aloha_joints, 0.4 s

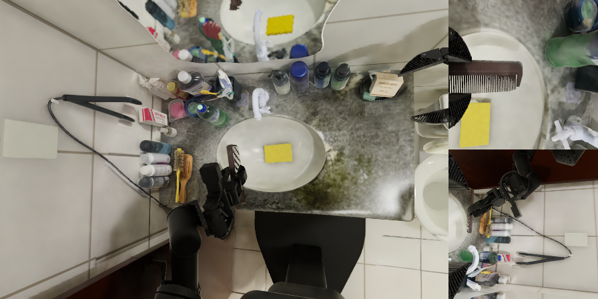R joints -41 -44 21 -77 -39 10 100, 447 -187 361, -24 95 -18, 97 24 0, 84. L joints 29 16 11 -144 76 71 59, 282 234 80, 50 3 -86, 15 -99 6, 38. Camera 308 -5 982, 5 29 -95, 2 -96 -29
[0.506, 0.284, 0.191, -2.510, 1.322, 1.245, 1.033, 0.36, -0.710, -0.770, 0.375, -1.350, -0.688, 0.175, 1.741, 0.80]

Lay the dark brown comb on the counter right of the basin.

[0.317, 0.145, -0.163, -2.397, 1.251, 1.159, 1.197, 0.20, -0.710, -0.770, 0.375, -1.350, -0.688, 0.175, 1.741, 0.80]
